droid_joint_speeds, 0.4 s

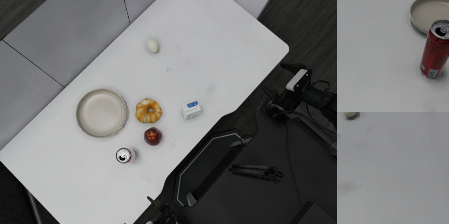R joints 3 -4 -27 -2 63 1, 101 -311 240, 87 0 -49, 1 -100 2, 100. L joints -8 2 -26 9 62 -8, 115 322 229, 82 4 -57, 5 -100 -1, 100. Camera 161 141 1138, 12 -13 -98, -72 -69 0

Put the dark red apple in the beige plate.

[0.00, 0.00, 0.00, 0.00, 0.00, 0.00, 0.00, -0.19, 0.31, -0.06, -0.02, 0.01, 0.06, 0.00]
